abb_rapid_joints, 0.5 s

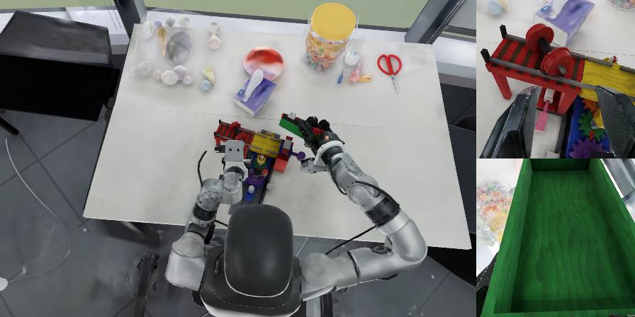R joints -92 -89 66 -23 -36 -7 31, 373 -129 273, 87 33 -35, -11 85 51, 69. L joints -40 5 -6 -31 -76 69 83, 343 51 146, 88 -6 -48, 0 -99 13, 45. Camera -41 37 993, 39 2 -92, 9 -100 2
T_ROB_R: MoveAbsJ [-91.7,-89.5,65.8,-23.3,-36.4,-6.7,31.4], vmax, fine, tool0;
T_ROB_R: g_MoveTo 69.4;
T_ROB_L: MoveAbsJ [-40.0,4.9,-6.4,-30.6,-76.4,68.8,82.5], vmax, fine, tool0;
T_ROB_L: g_MoveTo 44.7;

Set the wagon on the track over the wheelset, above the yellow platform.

T_ROB_R: g_MoveTo 53.1;
T_ROB_L: MoveAbsJ [-39.8,1.6,-4.5,-30.4,-75.4,71.6,82.7], vmax, fine, tool0;
T_ROB_L: g_MoveTo 45.5;
